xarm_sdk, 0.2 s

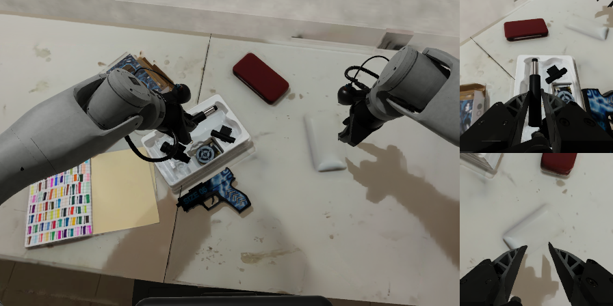R 449 -275 70, 9 15 -98, 87 -50 1, 47. L 473 89 71, 29 -41 -87, -82 -57 0, 23. Camera 107 0 806, 36 0 -93, 0 -100 0
right.set_servo_cartesian([449.3, -274.5, 69.7, 179.6, -10.1, 60.0])
right.set_gripper_position(488)
left.set_servo_cartesian([473.2, 88.9, 71.1, -180.0, -30.1, -55.2])
left.set_gripper_position(233)

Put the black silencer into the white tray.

right.set_servo_cartesian([449.3, -274.6, 69.7, 179.6, -10.1, 60.1])
right.set_gripper_position(490)
left.set_servo_cartesian([473.0, 89.3, 68.3, -180.0, -30.0, -55.3])
left.set_gripper_position(31)
